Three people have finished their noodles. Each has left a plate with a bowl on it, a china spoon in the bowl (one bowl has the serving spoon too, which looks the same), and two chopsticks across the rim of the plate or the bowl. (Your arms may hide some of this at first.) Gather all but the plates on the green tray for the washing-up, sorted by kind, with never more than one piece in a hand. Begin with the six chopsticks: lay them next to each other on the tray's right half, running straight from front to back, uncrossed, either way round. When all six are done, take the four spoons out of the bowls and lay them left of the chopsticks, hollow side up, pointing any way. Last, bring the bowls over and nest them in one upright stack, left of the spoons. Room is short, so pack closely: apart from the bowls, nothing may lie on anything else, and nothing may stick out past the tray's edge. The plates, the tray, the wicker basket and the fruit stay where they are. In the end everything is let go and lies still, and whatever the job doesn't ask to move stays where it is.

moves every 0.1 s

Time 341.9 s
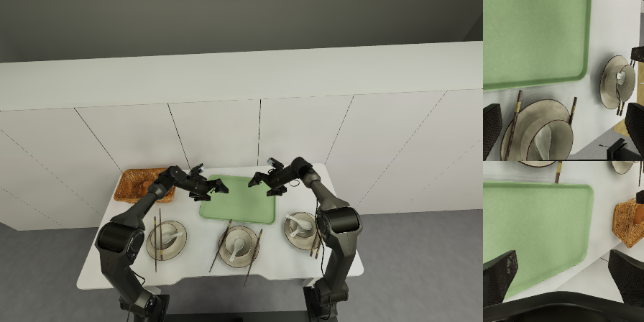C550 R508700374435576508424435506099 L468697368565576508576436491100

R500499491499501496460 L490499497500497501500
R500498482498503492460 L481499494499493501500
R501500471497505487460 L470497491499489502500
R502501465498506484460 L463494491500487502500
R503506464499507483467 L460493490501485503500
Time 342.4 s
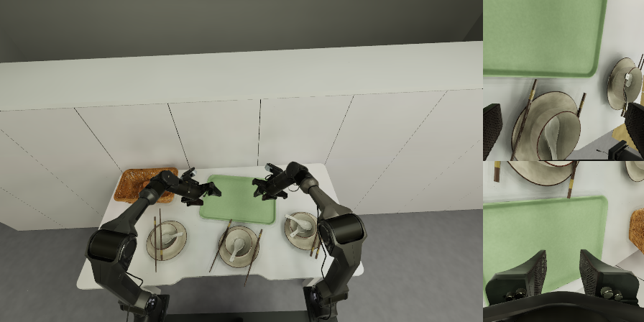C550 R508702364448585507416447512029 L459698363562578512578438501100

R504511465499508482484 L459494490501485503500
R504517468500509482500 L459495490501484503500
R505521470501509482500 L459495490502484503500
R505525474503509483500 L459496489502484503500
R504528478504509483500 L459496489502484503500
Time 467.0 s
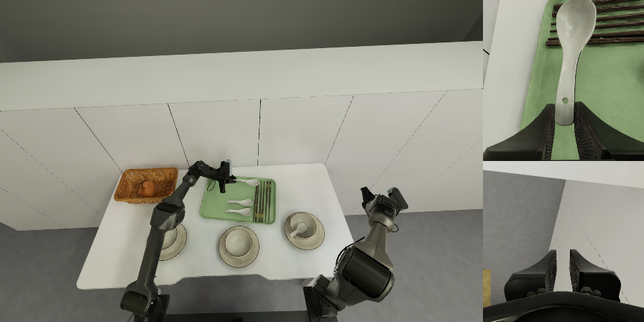C550 R617699347533586538475469592014 L483733411567572517497526404015

L490513507498501496490
L493510503498501497490
L495509501498501498490
L497508500498502498490
L498507499498502498490
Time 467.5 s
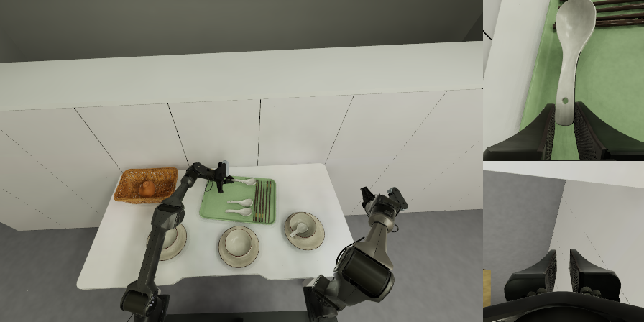C550 R617699347533586538475469592014 L480738414569570518499525403015

L498507499498502498490
L498507498498502498490
L499506498498502498490
L499506498498502498490
L499505498499501498490
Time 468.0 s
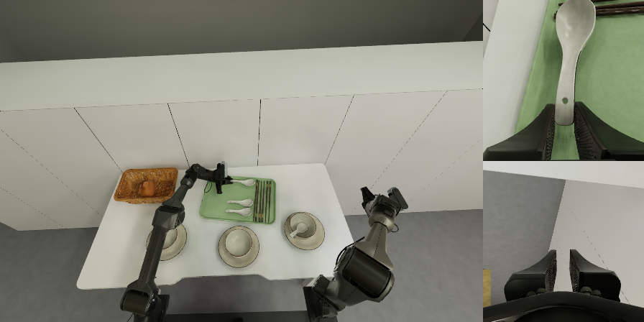C550 R617699347533586538475469592014 L478742415570569518500525403015

L499502497
L500501497
L501499497
L501498497
L501498497
L501498497
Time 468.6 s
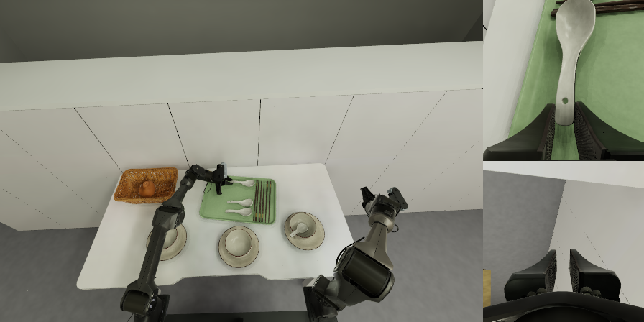C550 R617699347533586538475469592014 L478743415571569517499525403015

L501498497
L501498498
L500498499
L500497500
L500497500
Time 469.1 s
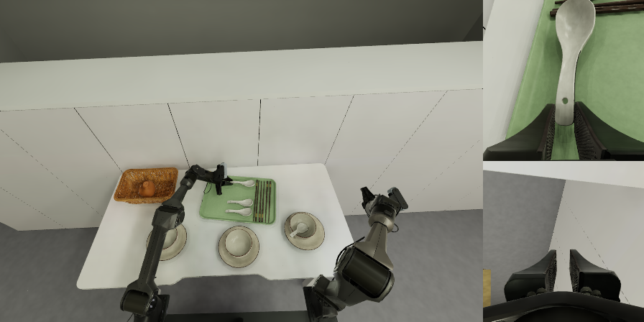C550 R617699347533586538475469592014 L478743414571569517499524403015

L500498500
hold
hold
hold
R490498499499498502522 L500502500499501499490
R480497498498496504522 L500506500498502498490
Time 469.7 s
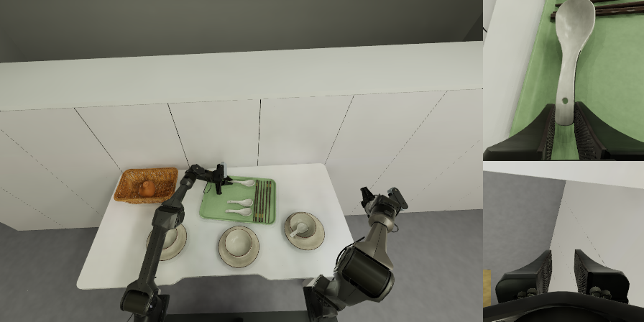C550 R617699347532587538475469592029 L478742415572568516498525403015

R468497496497494506512 L500508500498502498490
R461496495496492508500 L499512498497501499490
R457498493496491508500 L499512497497500500490
R455501491495491509500 L500509498
R454502491494491509500 L501507498
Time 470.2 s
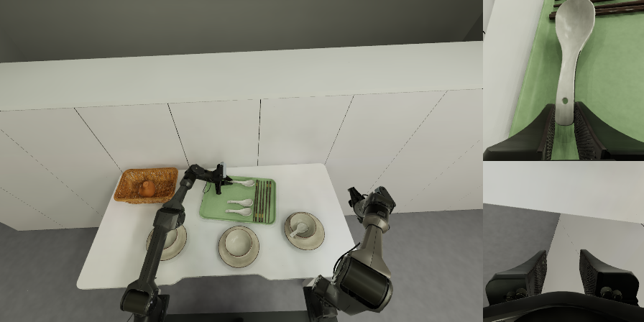C550 R602698346519591536469471590035 L478743415573567515497524403015

R454504490494491509500 L500507499
R454505490493492509500 L500507499
R454506489493492510500 L500506499
R454507489493493510500 L500504499499500500514
R454508489493493509500 L500502499499500500512
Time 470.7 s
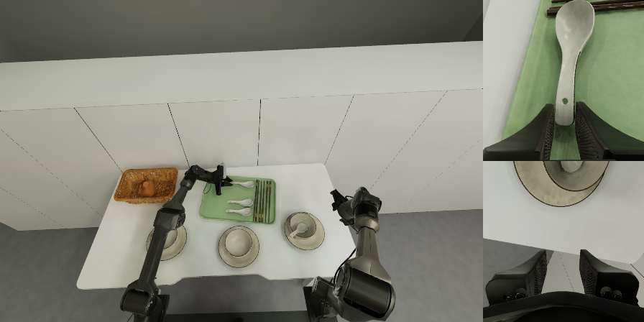C550 R584700343504596529460475588035 L478744414573567514498523403021

R455509489492493509500 L501491497499500500509
R456510489491493508500 L500481495
R456512488490493508500 L498469492499499500500
R457514488490493508500 L496460492499498501500
R458517488489493507500 L490458492499495502500
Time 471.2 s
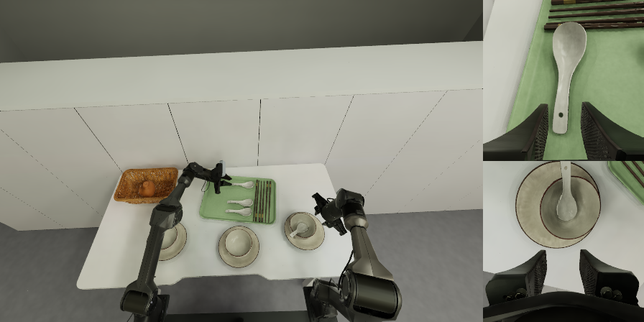C550 R566703341492598519452479585035 L478735411572568512498519402026

R459520488488493506500 L484460491498492503500
R461523488487493505500 L476466490498490504500
R462524488487493504500 L471470490498489504500
R465528488487493503500 L467474489499488505500
R468531489487493502500 L464477487499488505500
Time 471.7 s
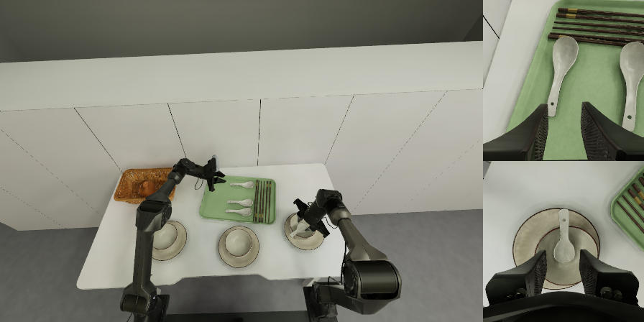C550 R551712337486599503443489581035 L469721405568571517510514401026

R474535491488493502500 L463480486499488505500
R479538493489494501500 L462481485499489505500
R487527494493496501500 L462483484499489505500
R494515495496498500500 L462484483500488506500
R497505496 L461486483500488506500
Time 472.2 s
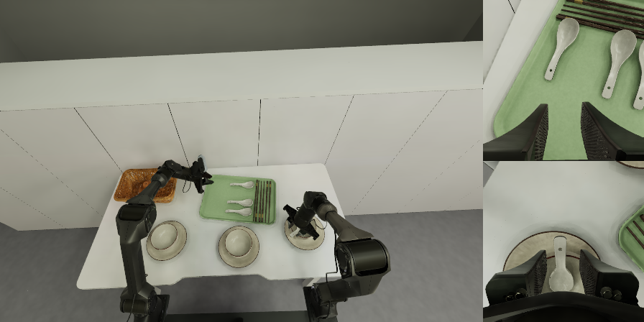C550 R544722336485599493438496579035 L455713398562575524524511404026

R498503496 L461488483500488506500
R499503496 L460489483500488505500
R500503496 L459490482500488506500
R500502496 L459490482500488506500
R500501497 L459491481501488506500
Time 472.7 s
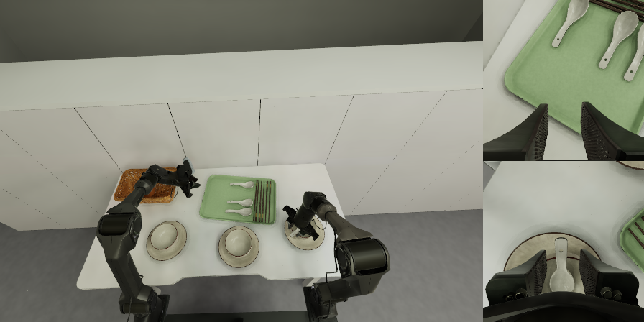C550 R544722336485599492438497578035 L440707390553579532539511408026

R500501498 L458492481501488506500
L458493481501488506500
L458494481501488506500
L458494480501487507500
L458495480501487507500
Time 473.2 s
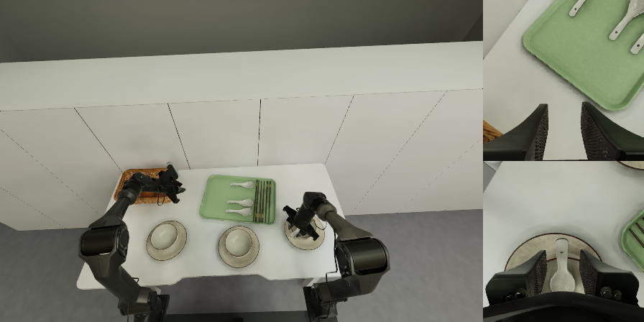C550 R544722336485599492438497578035 L424703382542582539553513416026

L458495480501487507500
L458495480501488507500
L458496480501488507500
L457496479501487508500
L457497479500487508500
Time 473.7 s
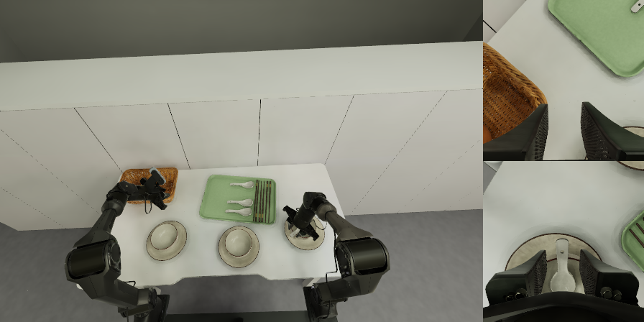C550 R544722335485598491438497578035 L409701373529584545565517426026

L457497479500487508500
L457498479500487508500
L457498478501487509500
L457498478500487509500
L457498478500487509500
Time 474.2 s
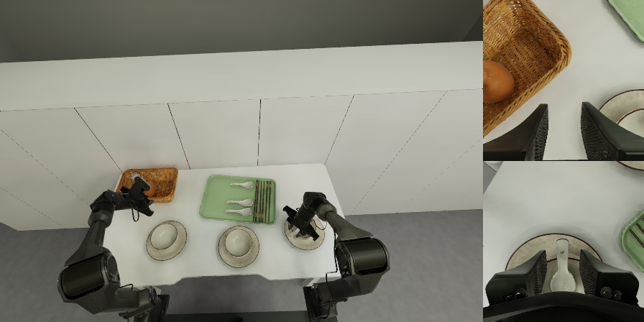C550 R544722335485598491438497578035 L393699365513587548576523439026

L457498478500487509500
L457499478500487509500
L457499478499487509500
L457499478499487509500
L457498477498487510500
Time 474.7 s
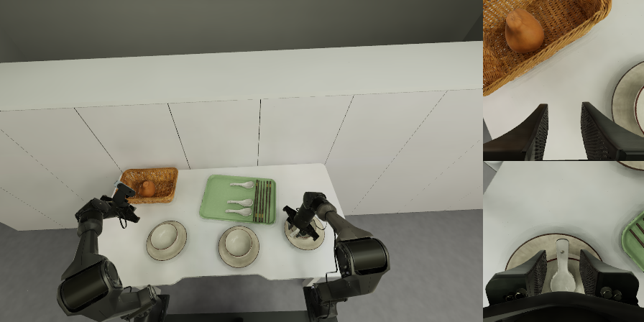C550 R544722335485598491438497578035 L376698356497588547583529453026

L457499477498487510500
L457499477497487510500
L457500477497487509500
L457500477497488509500
L470499484499492507500
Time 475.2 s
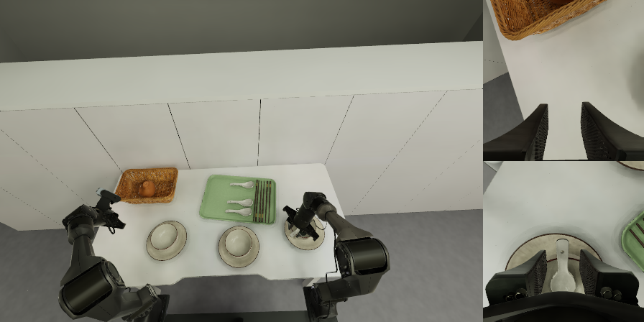C550 R544722335485598491438497578035 L360698346481589541588534467026

L473499486498493507500
L474499487498493507500
L473499487498493507500
L478499491499495506500
L481499493499496505500
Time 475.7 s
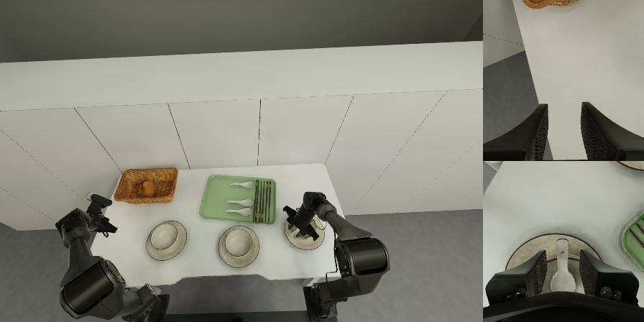C550 R544722335485598491438497578035 L352698341473589536589538474026

L482500494499496504500
L482500495499496504500
L483500496499497504500
L485500496499498505500
L485500497499498505500
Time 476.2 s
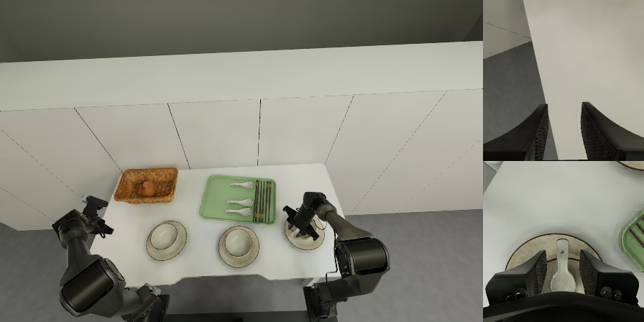C550 R544722335485598491438497578035 L349699339470589534589539478026

L485500497499498504500
L486500496499497504500
L488499498500498504500
L491499500500499503500
L492499501500500503500
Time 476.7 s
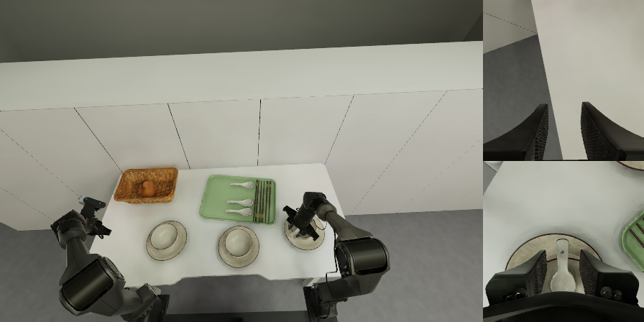C550 R544722335485598491438497578035 L346699337468589532590540480026

L493499501500501503500
L494499501500501503500
L494499501500501503500
L495499501
L497499501
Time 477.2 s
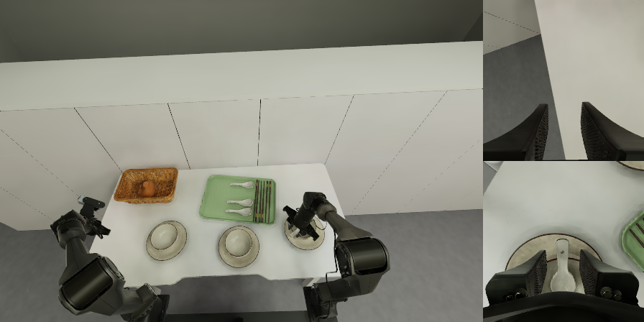C550 R544722335485598491438497578035 L345699338466589532589541480026

hold
hold
hold
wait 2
R499510499
R499520499
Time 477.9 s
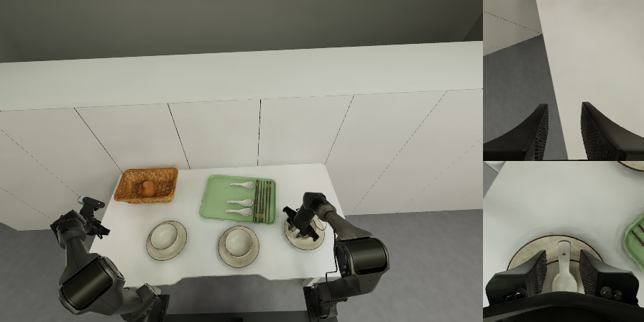C550 R544724334485598490438499578035 L345699338466588532589542479026

R499522501
R499518504
R499509505
R500504504
R500501504
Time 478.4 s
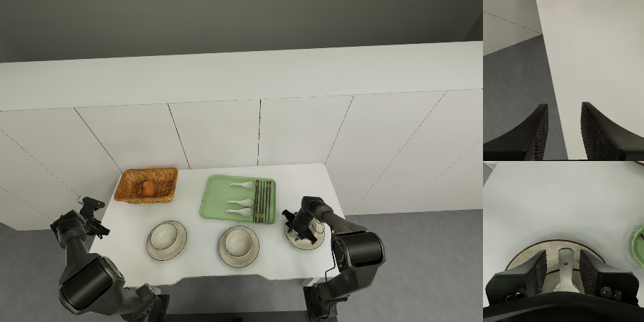C550 R544729334485598490438499579035 L345699338466588532589542479026

R500501503
R500501503
R500501503
R500500502
hold
R500500501500500500464
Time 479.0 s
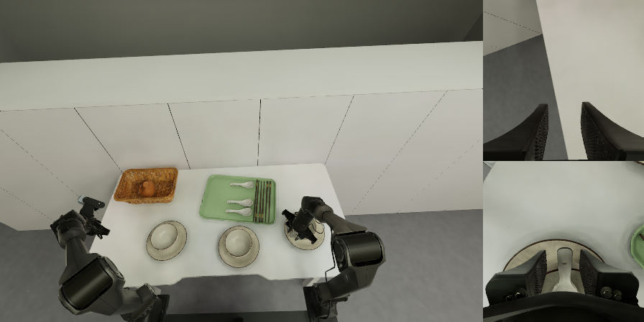C550 R544729335485598490438498578028 L345699338466588532589542479026

R500500501500500500464
R500500500500500500479
R500500501500500500486
R500500501500500500486
R500500500500500500486
R500490500
R500480500502500501490
R500468502505500502490
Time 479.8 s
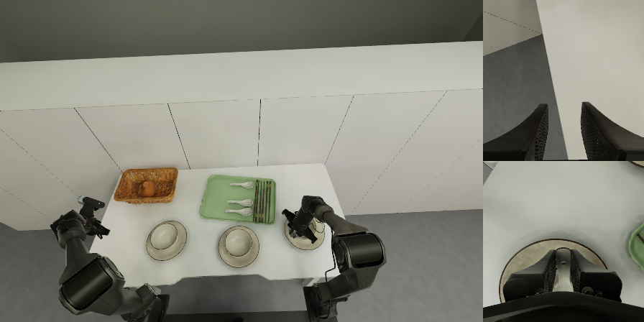C550 R544727335484598491437497578015 L345699338466588532589542479026

R501458502508501502490
R501454502510502503490
R501453501511502503490
R499454503510500502490
R497456504509498501490
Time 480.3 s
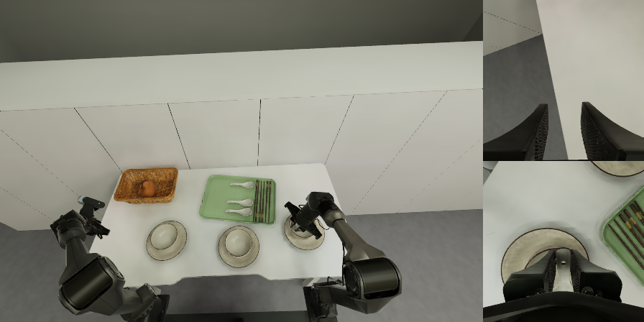C550 R543710336481598504437485576015 L345699338466588532589542479026

R492470512507491498490
R489484517506484495490
R487494522504480492490
R488501524503478491490
R488503525503477491490
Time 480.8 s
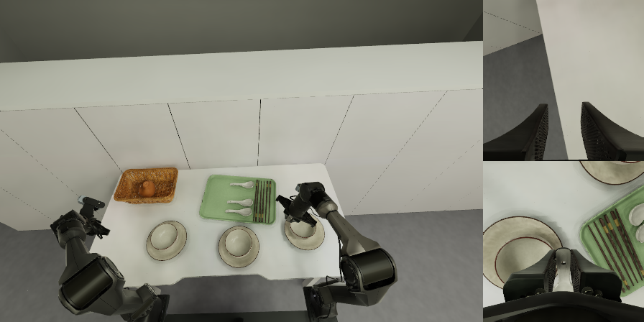C550 R537706343485599505421485560015 L345699338466588532589542479026

R488503525504476491490
R488504525504476491490
R488504526505476492490
R487504527505476493490
R487504528506476493490
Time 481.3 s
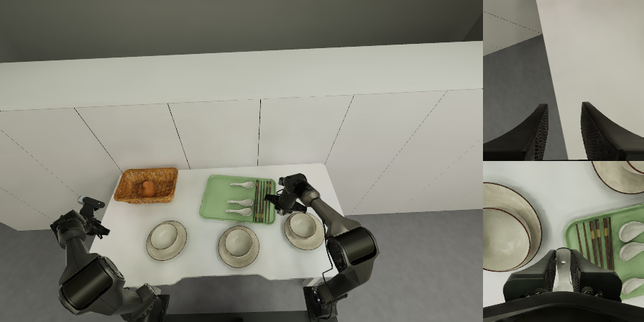C550 R531710352493600504405492530015 L345699338466588532589542479026

R486504529506476494490
R486505529506476494490
R486505529507476495490
R486505529507476496490
R486505529507475497490
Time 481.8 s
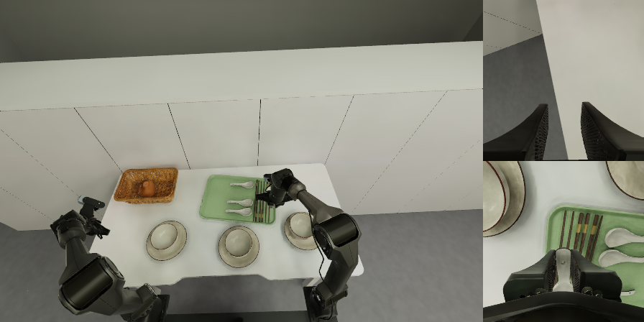C550 R524714362496600508400496497015 L345699338466588532589542479026

R485505529507475497490
R485506529507475498490
R485506529507475498490
R486506530508475499490
R485506529508476500490
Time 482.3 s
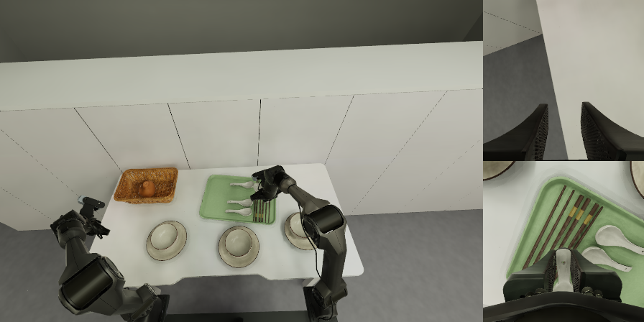C550 R518719372494599512407499463015 L345699338466588532589542479026

R484506529508476501490
R484507528507476502490
R483507527507476503490
R483507527507476504490
R484508527507477505490
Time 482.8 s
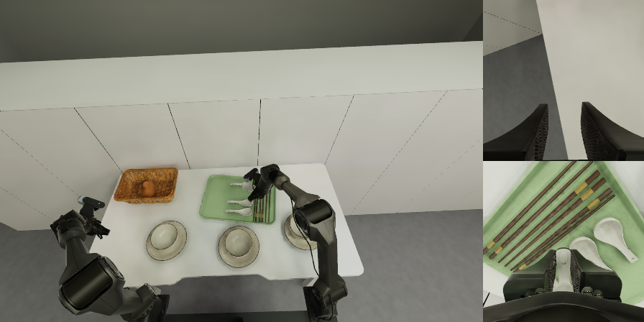C550 R511726381486598514425499433015 L345699338466588532589542479026

R485508527507477505490
R486509527507477505490
R486510526507477505490
R487511525507477506490
R487512524507477506490
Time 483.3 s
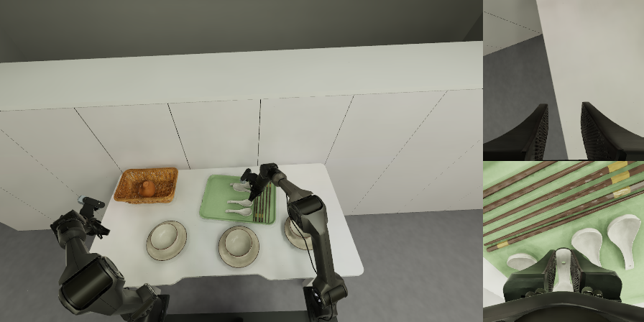C550 R505734390475596513451499413015 L345699338466588532588542479026

R491505518505485504490
R493505516505487504490
R494504514504488504490
R495505513503486504490
R497502509502490503490
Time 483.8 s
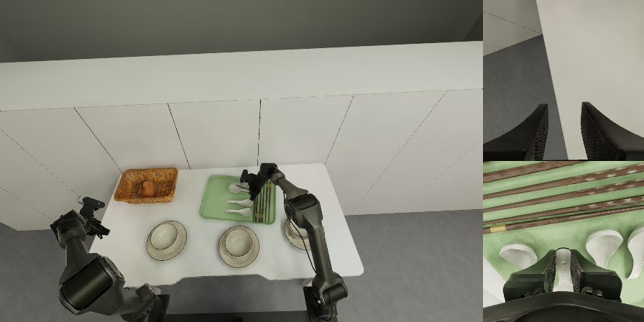C550 R502739395467594511470501405015 L345699338466588532588542479026

R498501506502492503490
R498500505501493503490
R498500506501493503490
R499501506501493502490
R499501505501493502490
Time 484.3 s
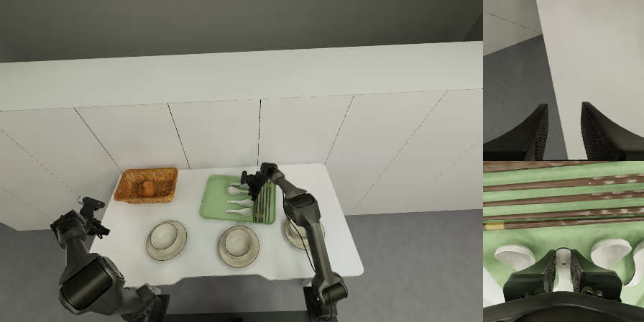C550 R501743396464593508480501402015 L345699338466588532588542479026

R499501505502493502490
R499498504501495502490
R500495504501497502490
R501493503
R501492503
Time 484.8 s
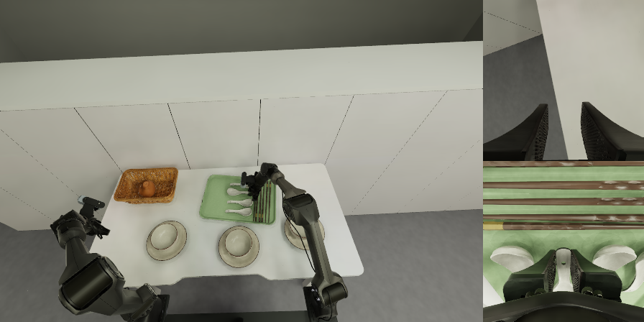C550 R500745397462592506486501401015 L345699338466588532588542479026

R501493503
R501493503
R501494502
R501495502
R500496501
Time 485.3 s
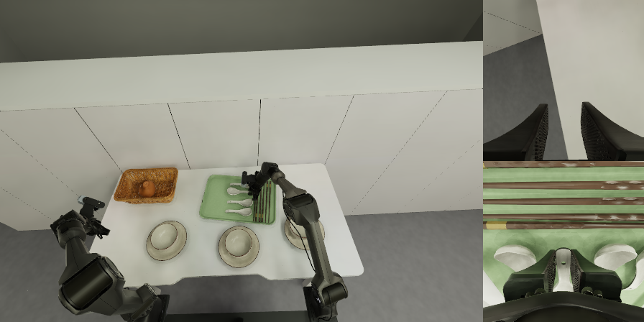C550 R500744397462592506486501401015 L345699338466588532588542479026

R500496501
R500497501
R500497501
R500498501
R500498501
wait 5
R500504499501500500490
R501508499502500501490
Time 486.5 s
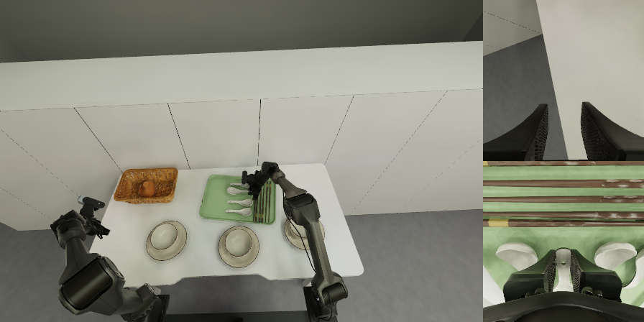C550 R500743397461592506487501401015 L345699338466588532588542479026

R501510499
R502510500
R502507500
R501506500
R500505500
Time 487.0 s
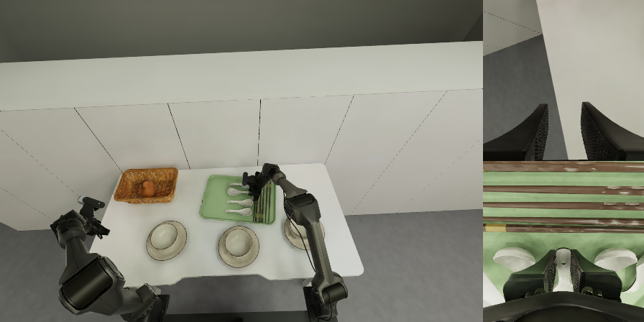C550 R501745397460592507487502401015 L345699338466588532588542479026

R500504500
R500504499
R500504499
R500504499501501500514
R500503499501500500512
R500501500500500500509
hold
